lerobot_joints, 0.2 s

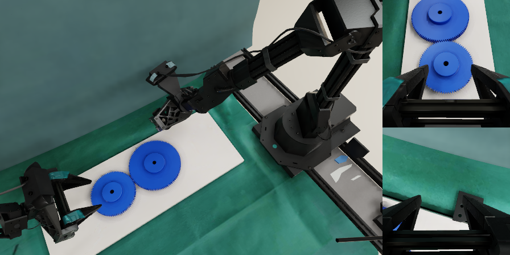R joints -30 5 42 116 -24 -80, 262 -165 67, 57 24 -79, 30 -95 -8, 56. L joints 32 -6 53 77 -26 -56, 122 102 112, 0 -80 -61, -100 0 0, 56. Camera -116 -33 699, 40 -24 -88, -52 -86 0
{"right_j1.pos": -30.5, "right_j2.pos": 4.8, "right_j3.pos": 41.9, "right_j4.pos": 115.6, "right_j5.pos": -23.9, "right_j6.pos": -80.0, "right_grip.pos": 99, "left_j1.pos": 31.8, "left_j2.pos": -5.7, "left_j3.pos": 52.9, "left_j4.pos": 76.9, "left_j5.pos": -25.9, "left_j6.pos": -55.8, "left_grip.pos": 100}

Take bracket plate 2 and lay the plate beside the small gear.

{"right_j1.pos": -32.6, "right_j2.pos": 2.1, "right_j3.pos": 44.9, "right_j4.pos": 128.7, "right_j5.pos": -28.1, "right_j6.pos": -87.4, "right_grip.pos": 99, "left_j1.pos": 31.8, "left_j2.pos": -5.7, "left_j3.pos": 52.9, "left_j4.pos": 76.9, "left_j5.pos": -25.9, "left_j6.pos": -55.8, "left_grip.pos": 100}
